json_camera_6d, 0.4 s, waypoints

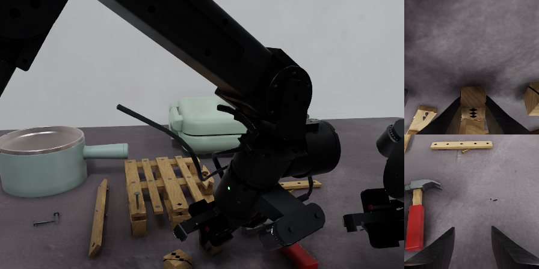R 218 106 475, -15 30 94, 98 -4 17, 36. L 14 142 532, -30 71 64, -77 22 -61, 21. Camera 315, 0 -95 -30
{"right": {"position": [0.218, 0.106, 0.475], "rotation": [-0.086, -0.955, 0.285, 0.985, -0.038, 0.171], "gripper": 0.036}, "left": {"position": [0.014, 0.142, 0.532], "rotation": [0.567, 0.671, -0.478, -0.765, 0.216, -0.606], "gripper": 0.021}}

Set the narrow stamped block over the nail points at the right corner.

{"right": {"position": [0.218, 0.106, 0.475], "rotation": [-0.086, -0.955, 0.285, 0.985, -0.038, 0.171], "gripper": 0.036}, "left": {"position": [0.011, 0.144, 0.533], "rotation": [0.553, 0.678, -0.485, -0.769, 0.192, -0.609], "gripper": 0.011}}
